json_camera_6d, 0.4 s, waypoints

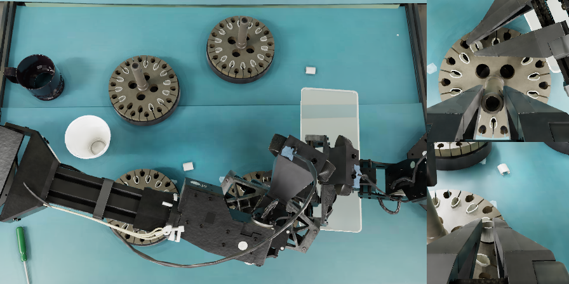R 102 67 746, -94 0 34, 10 -96 28, 8. L 92 93 685, 20 -10 97, 86 50 -12, 15. Camera 797, 1 -28 -96
{"right": {"position": [0.102, 0.067, 0.746], "rotation": [-0.324, -0.296, -0.898, 0.100, -0.955, 0.279], "gripper": 0.008}, "left": {"position": [0.092, 0.093, 0.685], "rotation": [0.473, -0.861, -0.187, 0.858, 0.498, -0.124], "gripper": 0.015}}

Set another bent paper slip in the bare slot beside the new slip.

{"right": {"position": [0.102, 0.068, 0.749], "rotation": [-0.325, -0.296, -0.898, 0.099, -0.955, 0.279], "gripper": 0.000}, "left": {"position": [0.092, 0.093, 0.685], "rotation": [0.474, -0.861, -0.187, 0.858, 0.499, -0.125], "gripper": 0.000}}
